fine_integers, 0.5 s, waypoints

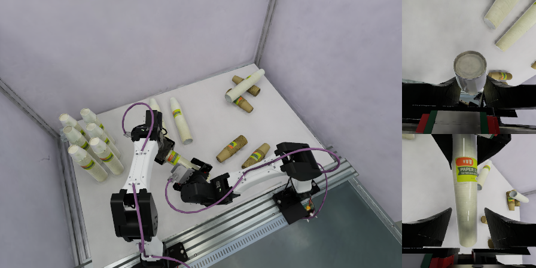R 249 66 122, 92 13 -37, 32 -79 52, 85. L 340 132 144, 29 -7 -96, 55 -81 22, 47. Camera -98 181 1002, 47 -22 -86, -43 -90 0
24911,6569,12182,22526,8631,15946,8485,33958,13194,14355,28224,8990,3840,4733

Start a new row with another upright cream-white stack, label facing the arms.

22086,5266,14160,22680,8516,15409,8540,37761,14952,17973,26698,8567,7734,3198
